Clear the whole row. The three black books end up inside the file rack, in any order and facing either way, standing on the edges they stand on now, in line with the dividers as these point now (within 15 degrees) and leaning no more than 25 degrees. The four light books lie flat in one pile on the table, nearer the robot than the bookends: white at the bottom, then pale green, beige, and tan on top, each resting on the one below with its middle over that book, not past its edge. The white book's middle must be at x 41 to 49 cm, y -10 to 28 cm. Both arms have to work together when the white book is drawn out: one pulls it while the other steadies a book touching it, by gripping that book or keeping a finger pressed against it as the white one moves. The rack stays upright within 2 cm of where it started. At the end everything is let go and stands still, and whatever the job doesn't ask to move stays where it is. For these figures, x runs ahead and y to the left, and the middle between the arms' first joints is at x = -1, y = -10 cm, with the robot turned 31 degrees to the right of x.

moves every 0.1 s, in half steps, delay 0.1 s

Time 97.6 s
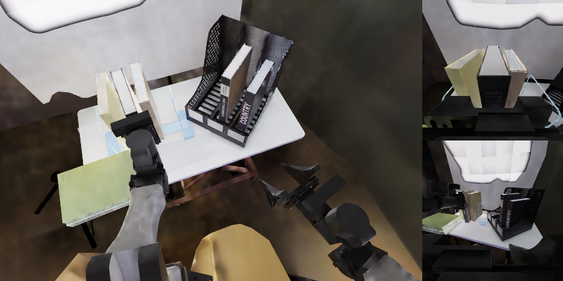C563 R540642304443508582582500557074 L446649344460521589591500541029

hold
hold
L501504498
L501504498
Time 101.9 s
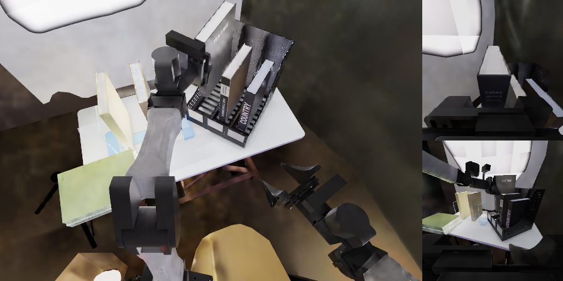C563 R540642304443508582582500557074 L499631384550516585586503449029

L501640509487498501490
L501602507488498502490
L502578505491498501490
L500556506491498501490
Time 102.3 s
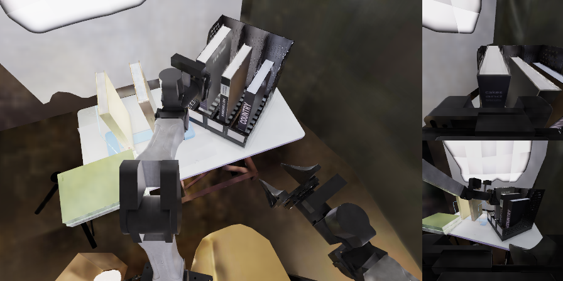C563 R540642304443508582582500557074 L498645384549519585586501449029

L501548507491498501490
L502546505491498501490
L502546505491498501490
L502546505491498501490
L502548505489498500490
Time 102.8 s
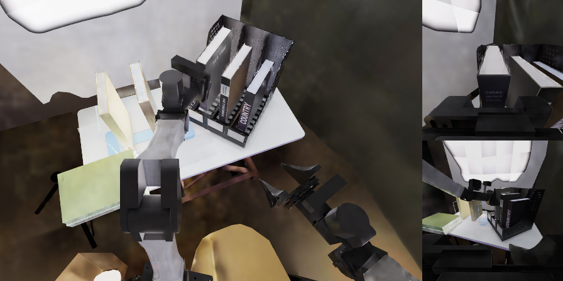C563 R540642304443508582582500557074 L498646385549518585586502449029

L503542503491498501490
L501524503
L502506501
L500506500
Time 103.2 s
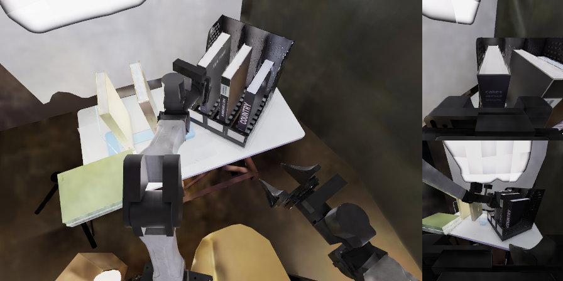C563 R540642304443508582582500557074 L498650385549521585587500450029

L500506500
L500504500
L500504500
L500504500
L500504500
L500504500
L500504500
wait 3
L500504500500500500524
L500504500498500499524
L500504500498500499523
hold
